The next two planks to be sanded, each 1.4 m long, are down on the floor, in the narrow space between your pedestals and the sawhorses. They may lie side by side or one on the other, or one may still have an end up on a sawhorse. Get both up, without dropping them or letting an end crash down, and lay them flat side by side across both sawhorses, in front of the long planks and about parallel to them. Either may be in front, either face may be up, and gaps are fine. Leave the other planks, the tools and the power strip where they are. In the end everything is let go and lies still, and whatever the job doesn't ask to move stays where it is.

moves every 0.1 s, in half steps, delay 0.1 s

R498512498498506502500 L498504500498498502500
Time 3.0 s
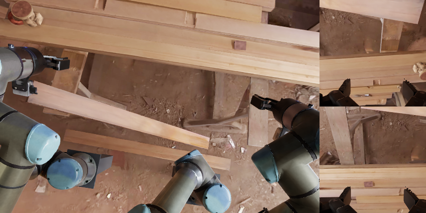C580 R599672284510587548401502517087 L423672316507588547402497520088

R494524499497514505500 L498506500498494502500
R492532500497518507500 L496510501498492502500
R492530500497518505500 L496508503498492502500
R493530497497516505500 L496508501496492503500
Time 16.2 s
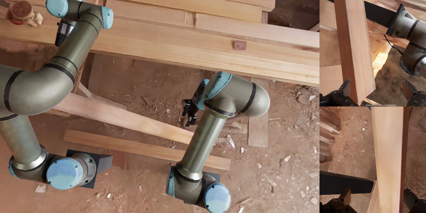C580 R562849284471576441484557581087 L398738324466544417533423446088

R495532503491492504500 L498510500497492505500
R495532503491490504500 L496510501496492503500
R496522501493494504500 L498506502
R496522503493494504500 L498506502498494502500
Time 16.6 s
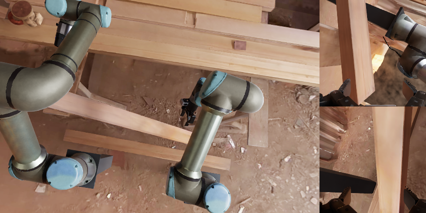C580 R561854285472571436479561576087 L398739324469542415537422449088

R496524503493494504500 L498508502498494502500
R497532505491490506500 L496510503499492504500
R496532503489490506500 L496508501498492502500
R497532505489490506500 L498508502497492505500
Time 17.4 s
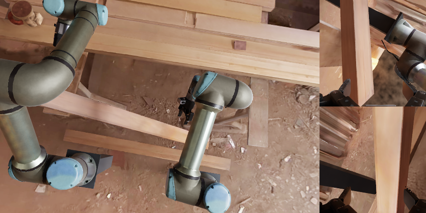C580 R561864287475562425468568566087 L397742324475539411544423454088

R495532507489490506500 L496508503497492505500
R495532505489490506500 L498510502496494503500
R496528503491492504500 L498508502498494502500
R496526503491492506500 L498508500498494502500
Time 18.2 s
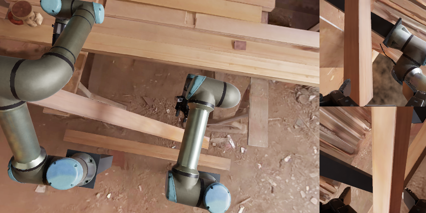C580 R560874290480551416456572554087 L397744325480536409549423459088

R496524503491492504500 L498506500498494502500
R496522503493494504500 L498506502
R497520505493494504500 L498506502498496502500
R499518504493494504500 L498506500
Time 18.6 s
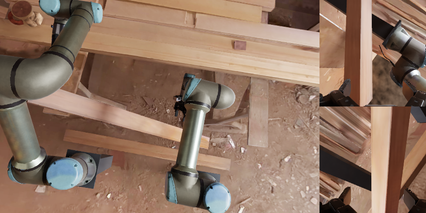C580 R559879291483545412452574547087 L396745325483535408552424462088

R498518502493494504500 L498504500498496502500
R498514502495494503500 L498504500
R498514502495496503500 L498504502498496500500
R498512502496496503500 L498504500
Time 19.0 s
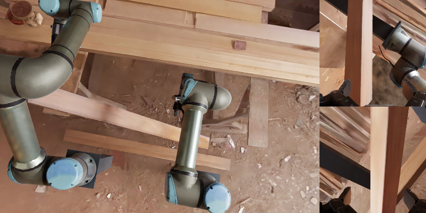C580 R559881292485541410449575543087 L396746325484534407553424463088

R498512500496496503500 L498504500500496502500
R498510500496496503500
R498510500 L500502502500496502500
R498508500496498501500 L500502502
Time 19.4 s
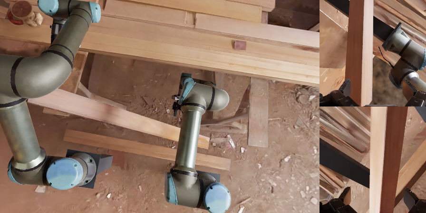C580 R559883293486539409447575540087 L396747325486534407555424464088

R498508500
R500508500496496501500 L498504500498498500500
R500508498 L498504500
R500506498496496503500 L498504500
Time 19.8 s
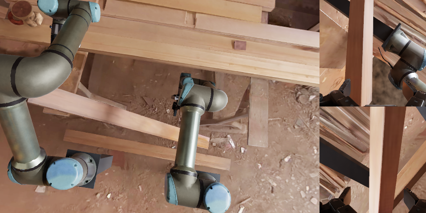C580 R559884293488538408446575538087 L396747325487533407555424465088

R498506498
R498506500496498503500 L500504500500498502500
R498506500496498501500
R500506500496496501500 L500502500498496502500
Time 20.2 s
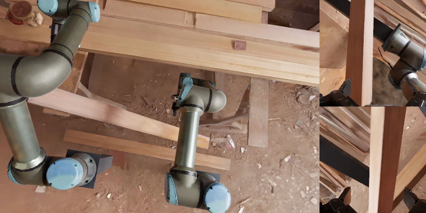C580 R559885293488536407444575536087 L396747325487533406556425466088

R500506500496496501500 L498502500
R500506498 L498502500
R498506500496498503500 L500502500
R498506498 L500502502500498500500
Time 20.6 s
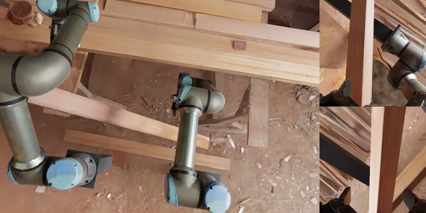C580 R559886294490534407443575534087 L395748325488532406557425467088

R498506500
R500504498
hold
hold
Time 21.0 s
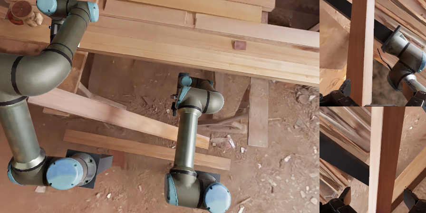C580 R559886294490534406443575533087 L395748325489532406557425468088

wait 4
R494504491496498501500 L491508494496498501500
R489510486494494501500 L483514489494496501500
R486514481492494500500 L479518486492494500500
R486516482492494500500 L479518486492494500500
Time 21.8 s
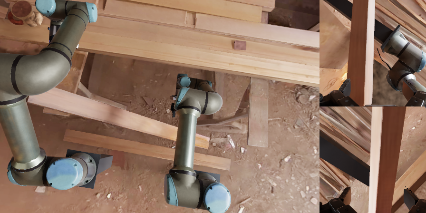C580 R558888292493531405441576529087 L393750324491529405558424471088

R488514480490494500500 L478520484490494500500
R486516481492494502500 L476520485492494502500
R491510486494496501500 L483514489494496501500
R489510486494496499500 L483512489494496501500
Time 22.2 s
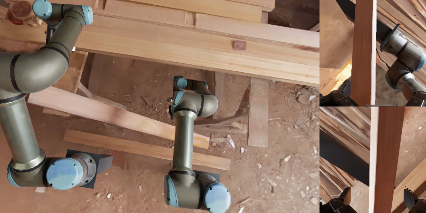C580 R556890289495526404441577523087 L390753322494525403559423477088

R489510486492494500500 L483514489492496500500
R486514482492494500500 L477518486492494500500
R491510488494496501500 L484514491494496499500
R492508483496496501500 L487510488496496501500
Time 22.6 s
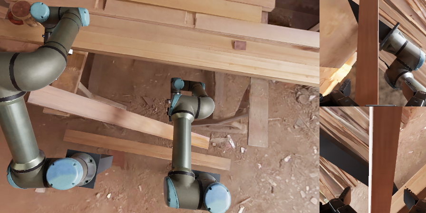C580 R553892286499521402440578518087 L386756319498520402560422483088

R492508481496496501500 L489508486496496501500
R489508478496496499500 L486510482494496501500
R490508482496496499500 L487510484494496499500
R493504487 L491508488
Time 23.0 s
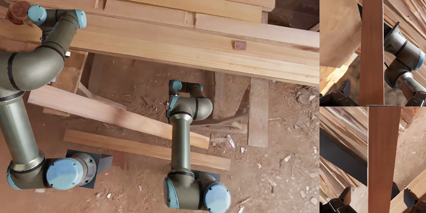C580 R552894282501518402439578514087 L384757317500517401561422487088

R498502488 L493504487
R497500486 L497502486
R498500488498500500500 L497500484
R498498490 L497498486
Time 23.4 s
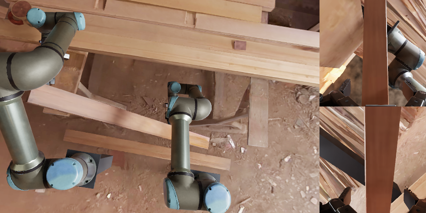C580 R551894279502517402439578513087 L383758314501516401561421488088

R498500490 L495498487
R498500488 L496498489
R497498496 L496498489
R497498496 L498498490
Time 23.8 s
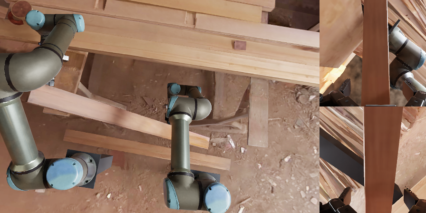C580 R551894277502516401439578512087 L383758312501516401561421488088

R498498498 L499498494
R498498498 L499498496
R498498498 L499498494
R499498496 L498498492
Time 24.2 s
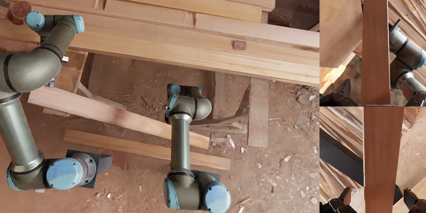C580 R550894276502516401439578512087 L382758311501516401561421488088

R500498498 L497498495
R500498498 L497498496
R500498500 L497498495
R500498498 L499498494
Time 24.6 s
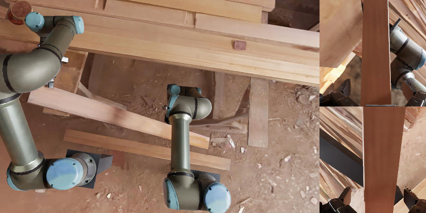C580 R550894275502516401439578512087 L382758310501516401561421488088

R498498500 L499498494500500500500
R498498498 L499498494
R498498498 L499498494
L499498494
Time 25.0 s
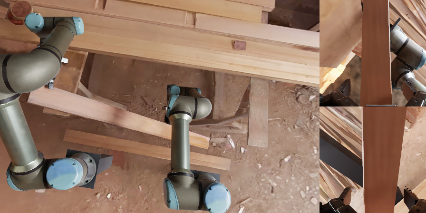C580 R550894274502516401439578512087 L382758309501515401561421488088

R500498500 L499498494
R500498500 L497498495
R500498500 L497498496
hold
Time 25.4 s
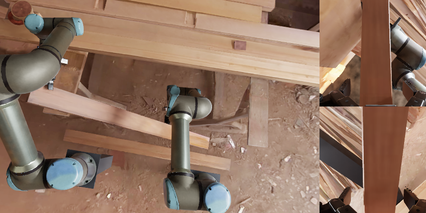C580 R550894273502516401439578512087 L382758308501515401561421488088

hold
R499498504
R499498504
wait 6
R500500500500498500460 L500500500498498500460
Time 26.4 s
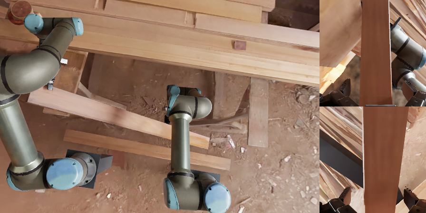C580 R550894274502517401439578512087 L382758308501516401561421488088

R500500500500498500460 L500500500498498500460
R502500500500500500460 L500500500498500500460
R502500500500500500460 L502502500500500500460
R502500500500500500460 L502502500500500500460
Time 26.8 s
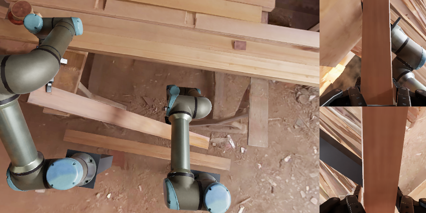C580 R550894273502517401439578512047 L381758308501515401561422488047

R502500500498500500460 L502500500500500500460
R500498500498500500460 L502500500500500500460
R500498500498500500460 L502500500500500500460
hold
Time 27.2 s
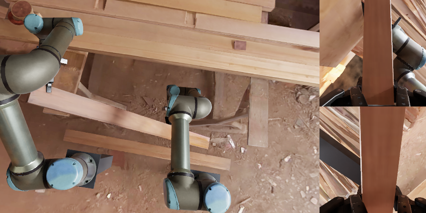C580 R550894274502517401439578512047 L381758308501516401561422488047

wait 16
R501486494 L500492500
R504476491500502500490 L500484500
R505474493 L500484500500502498490
R504474499 L498484498
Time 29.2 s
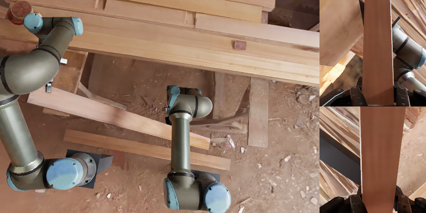C580 R550891272502517401439578512047 L382756308501516401561421488047

R504472497502502498490 L498480498
R505464495 L499474496502500498490
R505470497 L500478498
R505470497502502498490 L499478496
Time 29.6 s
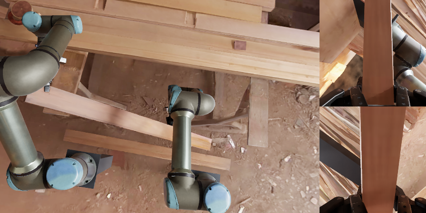C580 R551887272501517402440579513047 L381753308500516401560421487047

R505470495 L497478496500502500490
R505464495 L497474496
R505466495 L497476496500502498490
R505466493502502498490 L497476496
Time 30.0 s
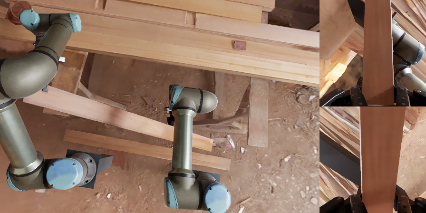C580 R552881270501518402441579514047 L381749307499517401559420486047

R505466493 L497478496502502498490
R505466493502504498490 L495478497502502498490
R505466495 L495478497502504498490
R505466495502502498490 L495480497
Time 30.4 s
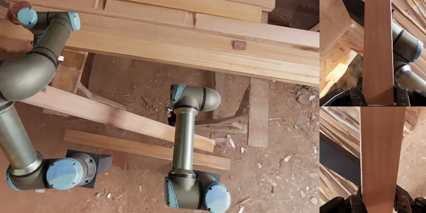C580 R552875269499519402442580516047 L380745307498518402557420484047

R505468493504502497490 L495478497502502498490
R505468493 L495482497502502498490
R507470494505504495490 L489492496505504495490
R509470496507506492490 L483504497507506492490
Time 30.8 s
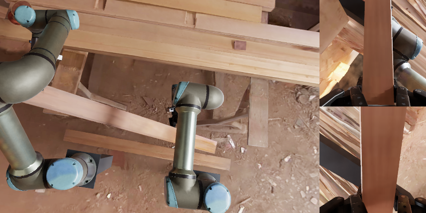C580 R553870267499521402444581518047 L380742306497519402556419482047

R511468494508508490490 L480512500508506490490
R511468496508508490490 L480512502506506491490
R509474496507506492490 L484508499507506492490
R507474496505506493490 L485504499505506495490
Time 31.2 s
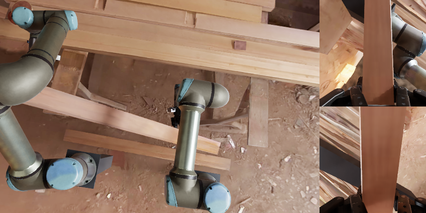C580 R555864266495526403450583524047 L376745306494524403550417476047

R507472494505506495490 L487502499507506494490
R509466492507506492490 L486502501507506492490
R509468492507506492490 L486504501507506492490
R507468492507506492490 L484504501505504493490
